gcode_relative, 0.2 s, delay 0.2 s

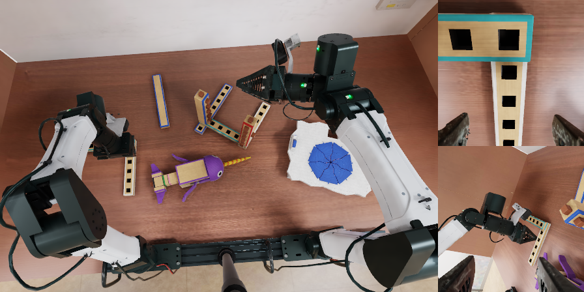R 371 -47 326, 29 92 -27, 33 -35 -88, 46. L 313 319 66, -2 -3 -100, 1 -100 3, 58. Camera 72 31 786, 32 -2 -95, -7 -100 0

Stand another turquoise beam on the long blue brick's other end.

T1 G91 G1 X0.0 Y0.0 Z0.0 A0.0 B0.0 C0.0 S46.5
T2 G91 G1 X-0.2 Y2.5 Z-17.7 A1.1 B0.1 C-0.1 S58.8
